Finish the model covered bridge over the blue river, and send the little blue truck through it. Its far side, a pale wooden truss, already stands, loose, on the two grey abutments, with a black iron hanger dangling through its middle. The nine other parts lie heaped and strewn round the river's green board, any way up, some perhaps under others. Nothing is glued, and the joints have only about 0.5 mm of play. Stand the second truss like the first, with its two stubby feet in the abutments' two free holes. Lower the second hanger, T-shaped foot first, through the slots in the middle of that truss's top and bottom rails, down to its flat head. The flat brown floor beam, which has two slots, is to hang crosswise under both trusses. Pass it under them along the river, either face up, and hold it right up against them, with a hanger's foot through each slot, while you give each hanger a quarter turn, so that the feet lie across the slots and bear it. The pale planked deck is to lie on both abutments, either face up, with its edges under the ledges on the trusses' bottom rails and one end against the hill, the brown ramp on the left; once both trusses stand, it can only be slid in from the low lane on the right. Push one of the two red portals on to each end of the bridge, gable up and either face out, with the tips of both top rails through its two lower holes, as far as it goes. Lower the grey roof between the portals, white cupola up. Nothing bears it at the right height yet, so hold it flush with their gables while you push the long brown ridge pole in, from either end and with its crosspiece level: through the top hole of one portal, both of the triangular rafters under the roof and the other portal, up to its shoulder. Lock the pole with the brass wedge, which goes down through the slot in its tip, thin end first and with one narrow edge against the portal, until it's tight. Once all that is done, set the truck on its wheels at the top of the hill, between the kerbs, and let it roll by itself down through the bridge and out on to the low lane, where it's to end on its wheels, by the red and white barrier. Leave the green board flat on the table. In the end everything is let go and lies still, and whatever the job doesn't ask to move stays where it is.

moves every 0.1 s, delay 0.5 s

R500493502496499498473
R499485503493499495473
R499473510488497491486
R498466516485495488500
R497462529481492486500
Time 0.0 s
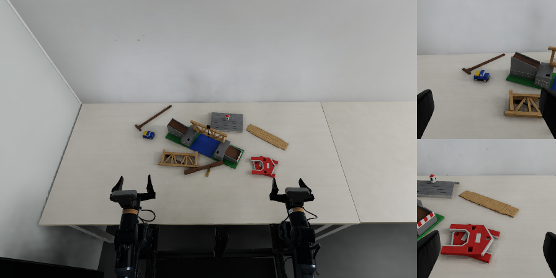C558 R578724342501526597600501499100 L427715340492514599600506508100

R497462539477490484500
R498469552476486484500
R499476561476484485500
R499490567477483488500
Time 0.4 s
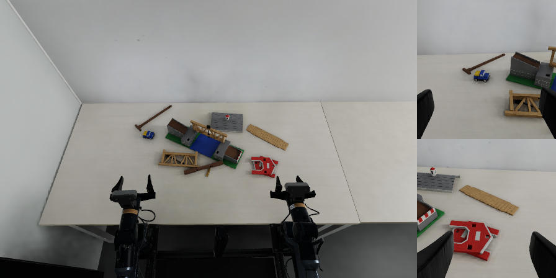C558 R577719344500535594600496501073 L427715340492514599600506508100

R499499569478483490500
R501512568480482492500
R502520567481481494500
R503528563483481496500
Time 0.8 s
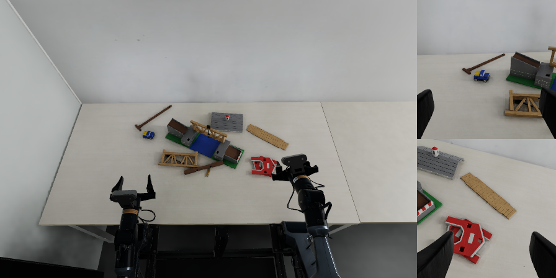C558 R576707358498558582597481516073 L427715340492514599600506508100

R504534560485482497500
R505542554486482498500
R505547551486482500500
R505552544487482501500
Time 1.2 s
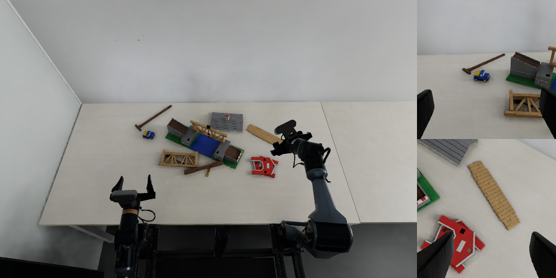C558 R575707379492576565590477538073 L427715340492514599600506508100

R504554539489482502500
R504552531491483503500
R503549525492485503500
R502540517494488503500
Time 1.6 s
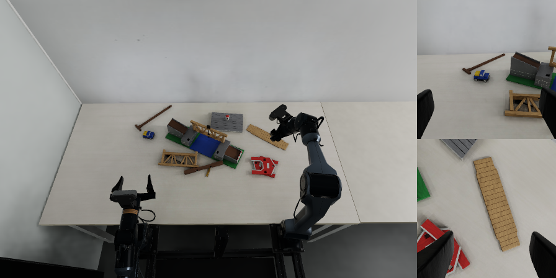C558 R576719400484587547578483560073 L427715340492514599600506508100

R502533512495491503500
R500524507497495502500
R498518504499497502500
R498509502
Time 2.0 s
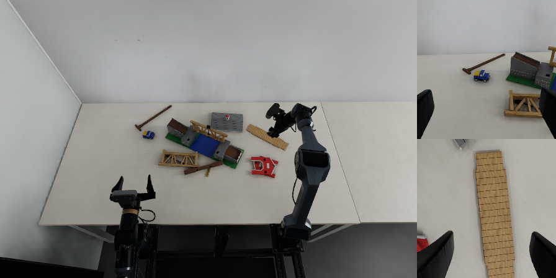C558 R577740415474592529563494577073 L427715340492514599600506508100

R499503502
hold
hold
hold
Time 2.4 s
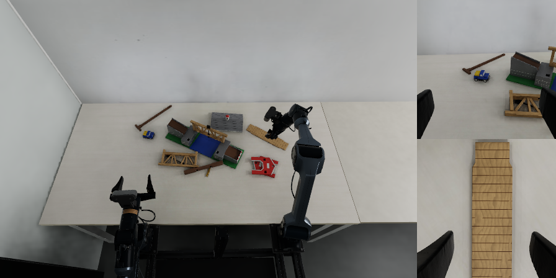C558 R577752419470593521556500583073 L427715340492514599600506508100

hold
hold
hold
hold
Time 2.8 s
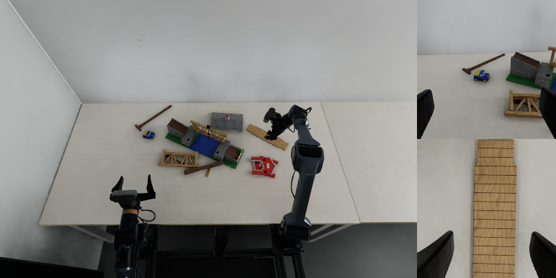C558 R576754419469593520555501583073 L427715340492514599600506508100

hold
hold
R502508502500501499494
R502515504500501499494
R502515503
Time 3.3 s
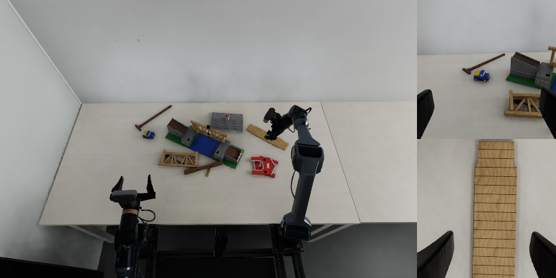C558 R576754419468593520555501584073 L427715340492514599600506508100

R500509501
R499503500
R498506500
R497511500
R497514500
R496514499
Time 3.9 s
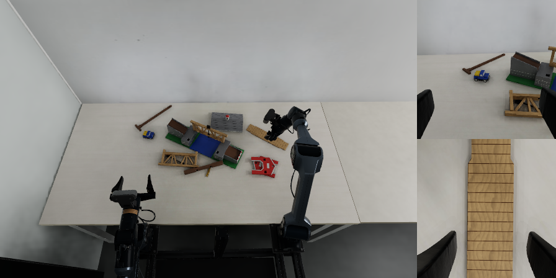C558 R577758420469593521556500583068 L427715340492514599600506508100

R495513498
R494511497
R494510497
R494511497
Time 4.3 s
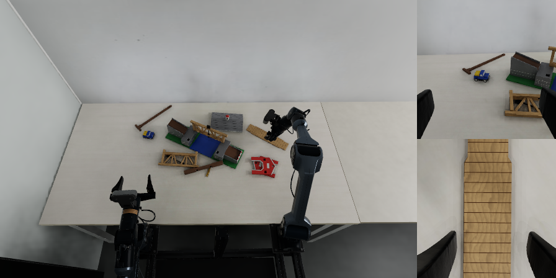C558 R577760421469593521556499583068 L427715340492514599600506508100

R494511497
R494508497
R494506497
R494504496
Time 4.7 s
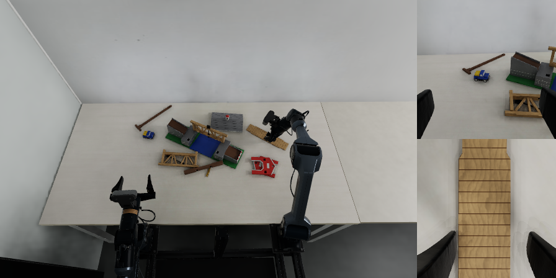C558 R577763422470593522557499582068 L427715340492514599600506508100

R494503497
R495503497
R495503496
R496503497
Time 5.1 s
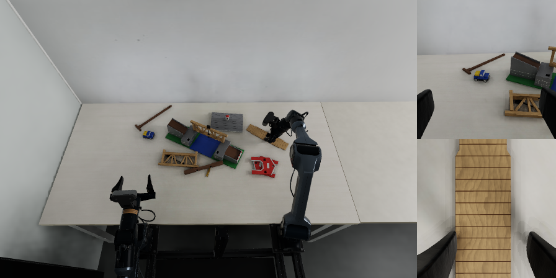C558 R577765422470593522557499582068 L427715340492514599600506508100

R496502497
R497502497
R497502497
R498502497
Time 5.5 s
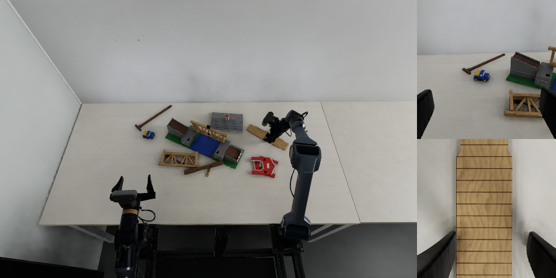C558 R577765422470593522557499582068 L427715340492514599600506508100

hold
R502498502
R503498502
R503498502
R503498502
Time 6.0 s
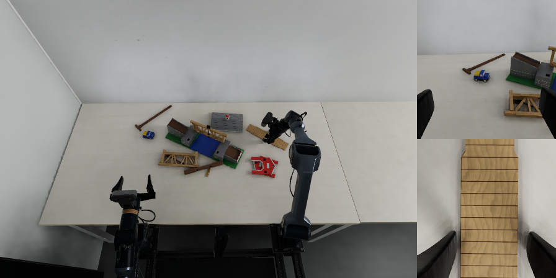C558 R575766421469593520556500583068 L427715340492514599600506508100

R503498502
R503498502
R502499501
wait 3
R500500500500500500460
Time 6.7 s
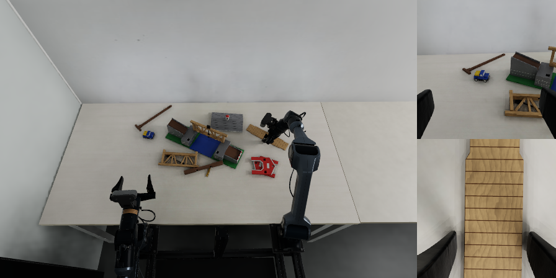C558 R575766421469593520556500583068 L427715340492514599600506508100

R500500500500500500460
R500500500500500500460
R500500500500500500460
R500500500500500500460
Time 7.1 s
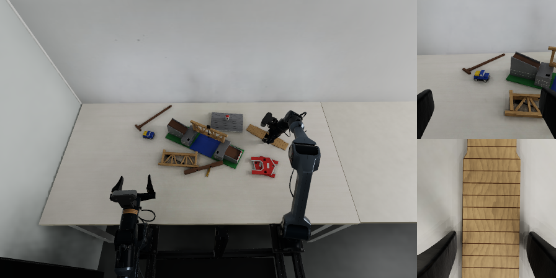C558 R575766421469593520556500583068 L427715340492514599600506508100

hold
hold
hold
hold
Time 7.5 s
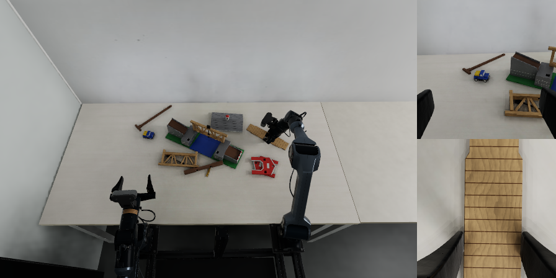C558 R575766421469593520556500583055 L427715340492514599600506508100

R501493500
R501487500
R500480500
R498475499
R489468497501501498490
R479464494501502497490
R463462488501505495490
R449464482501506494490
R450470480502506495490
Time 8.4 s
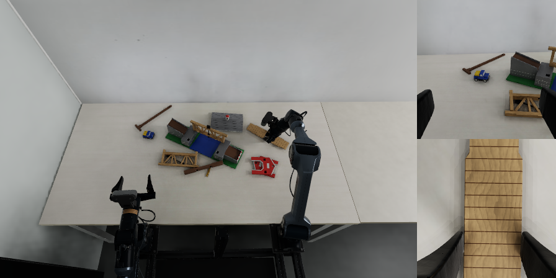C558 R575763421469593520556501583055 L427715340492514599600506508100

R457474482504506495490
R463476484505506496490
R475482488504505497490
R475482487505504498490
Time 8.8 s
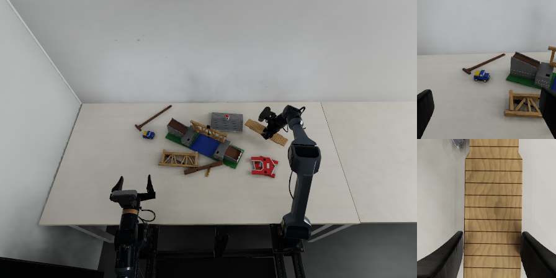C558 R569752419473594523559498580055 L427715340492514599600506508100

R472481484506504498490
R468478481506504498490
R473481485506503499490
R474481484506503500490
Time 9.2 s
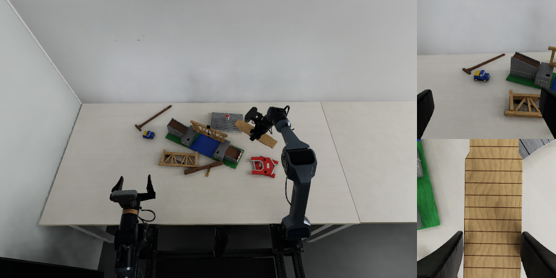C558 R554744413479594526563493577055 L427715340492514599600506508100

R473481482507503501490
R469479479508503501490
R474482484507502501490
R473483484507501501490
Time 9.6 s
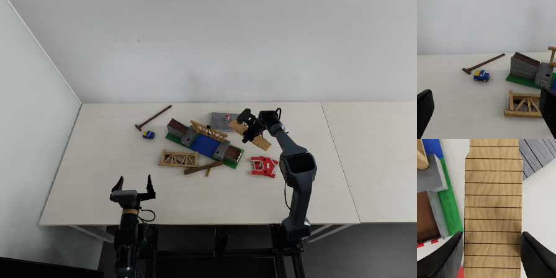C558 R546740408481594530567490574055 L427715340492514599600506508100

R470484483508500502490
R467482481509500502490
R471485485507499502490
R469487489507497502490
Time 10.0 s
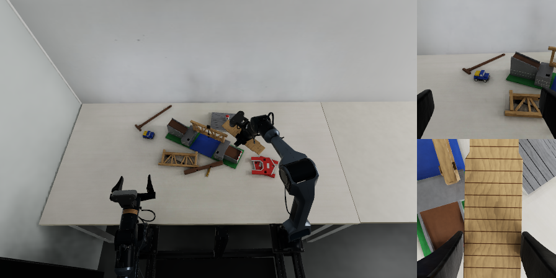C558 R536734400482592536569486571055 L427715340492514599600506508100

R464490492507496501490
R459491493507494501490
R466492495506495501490
R466499505505493499490
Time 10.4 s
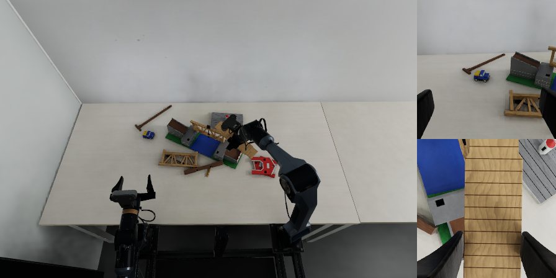C558 R527729394481589541570483570055 L427715340492514599600506508100

R465508514504491496490
R462513518504489494490
R471511512503491495490
R474514511502491494490
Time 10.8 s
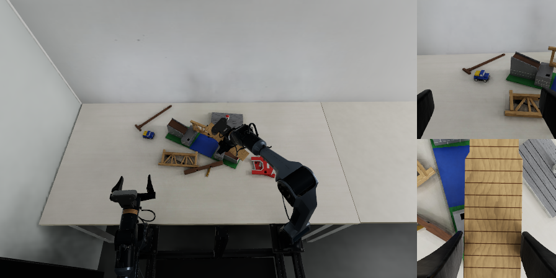C558 R517728391479587544567480571055 L427715340492514599600506508100

R473518513501490493490
R472520514502489492490
R476523512501490493490
R479521509502491494490
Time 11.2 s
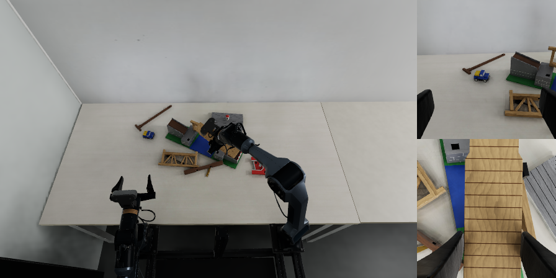C558 R505731394477586545560476576055 L427715340492514599600506508100

R483518507502493495490
R489510504502495496490
R494508504502496497490
R496507504502497498490
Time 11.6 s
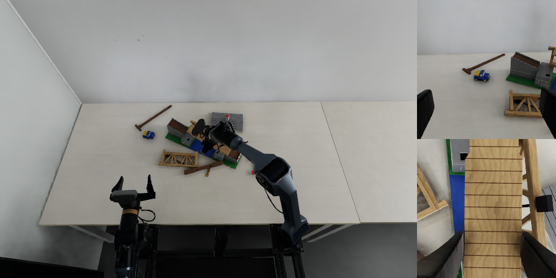C558 R497737399478588543551472581055 L427715340492514599600506508100

R496508504502497499490
R496506504502498500490
R496505505502498500490
R497504505
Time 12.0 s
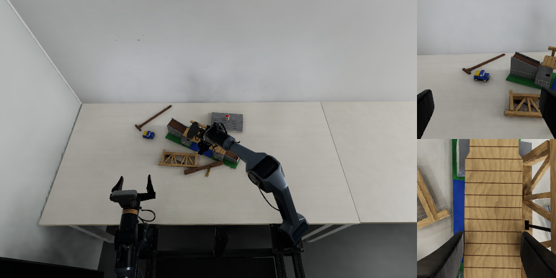C558 R492744401480588542545470584055 L427715340492514599600506508100

R498505506
R498504506503499501490
R498501506503499501490
R499499504
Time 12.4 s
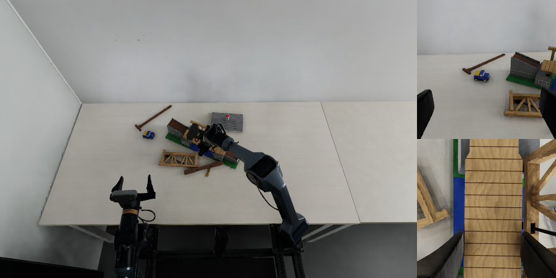C558 R492748401481589541543470585055 L427715340492514599600506508100

R500499503
R500499503
R500499502
R500499502
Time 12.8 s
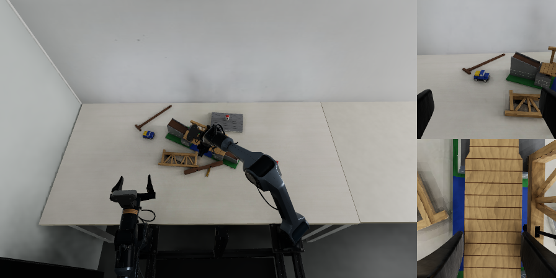C558 R492750402480589541543470585055 L427715340492514599600506508100

hold
hold
hold
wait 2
R500498502
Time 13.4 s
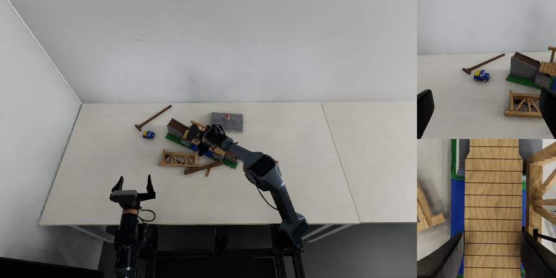C558 R492750402480588542543469585055 L427715340492514599600506508100

R500497504501499501490
R500499503
R499501503
R498503500
R499504499
R499505499
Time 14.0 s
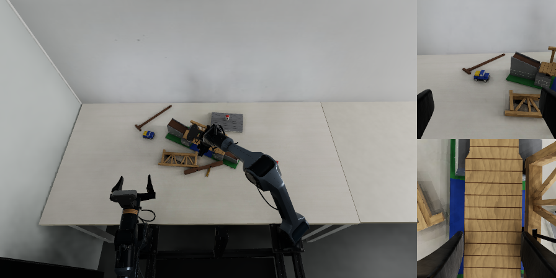C558 R492750403480588543542469585055 L427715340492514599600506508100

R499506499
R499505499
R499504499
R499504499
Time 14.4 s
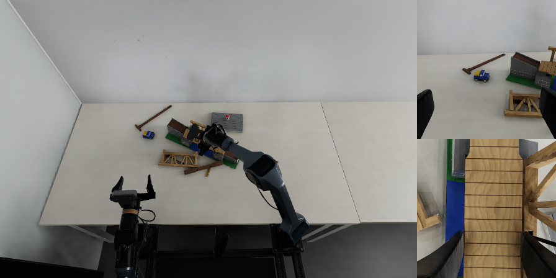C558 R492750404479588544542468585055 L427715340492514599600506508100

R499503499
R499503499
R499502499
hold
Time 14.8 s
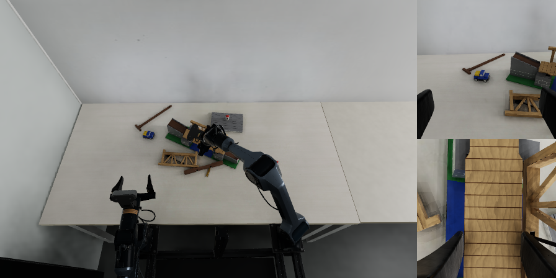C558 R492751404479587544542468585055 L427715340492514599600506508100

hold
hold
R499500499500500500514
R499500499500500500511
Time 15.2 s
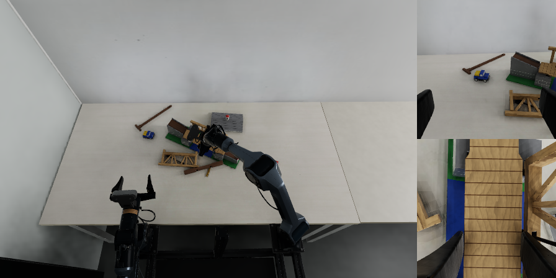C558 R492752403479588543542468585055 L427715340492514599600506508100

R499500500500500500509
hold
hold
hold
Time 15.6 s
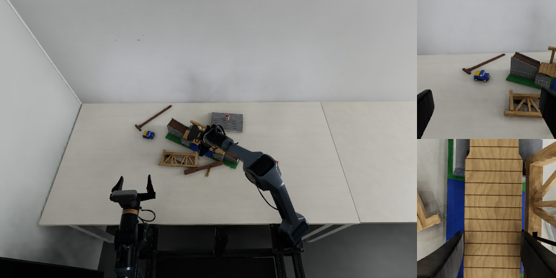C558 R492752403479588543541468585055 L427715340492514599600506508100

hold
hold
hold
hold
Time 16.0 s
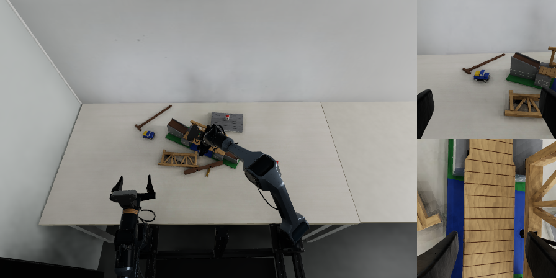C558 R492752403479588543541468585065 L427715340492514599600506508100

R500501497502500499500
R499502495504500498500
R499502494505500498500
R498501493506500498489
R499499493507500498489
R500498495507499498494
R500498494507499498488
R500498494507499498489
R500498495506500498495
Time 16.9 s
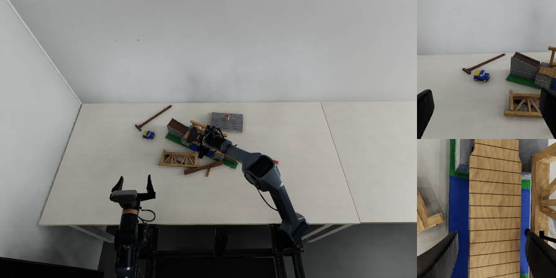C558 R492754402481587546541465584062 L427715340492514599600506508100

R501497500504500499488
R502497504502500500488
R502497504501500500494
R503497506
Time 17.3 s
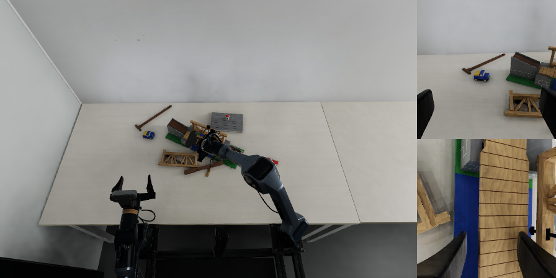C558 R491755400483584551540458582048 L427715340492514599600506508100

R503497509
R503498510
R505499510
R505500509
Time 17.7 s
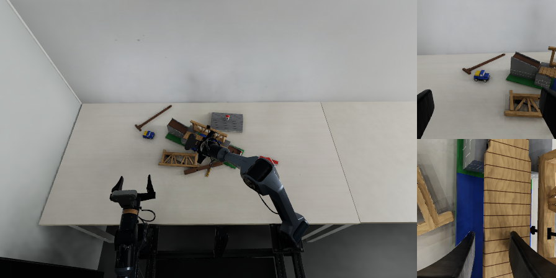C558 R491755399485582555539454580033 L427715340492514599600506508100

R506501509
R506501508
R507501506
R507501505
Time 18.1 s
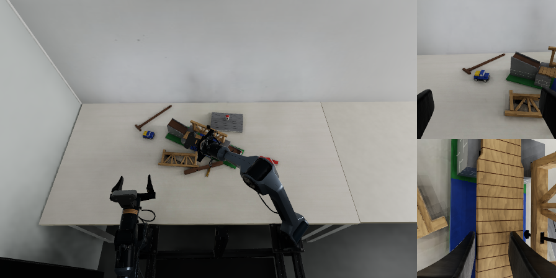C558 R490754402484581556539453579032 L427715340492514599600506508100

R507501505
R506501505
R506501505
R506501505
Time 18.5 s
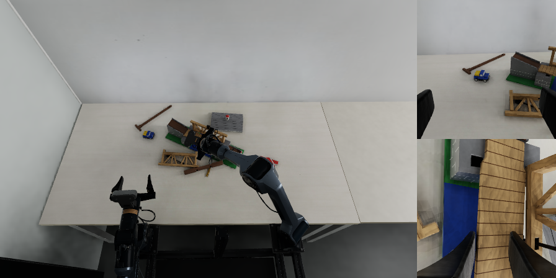C558 R490754404483581556539453579032 L427715340492514599600506508100

R507501505
R507501505
R507501504
R506501503
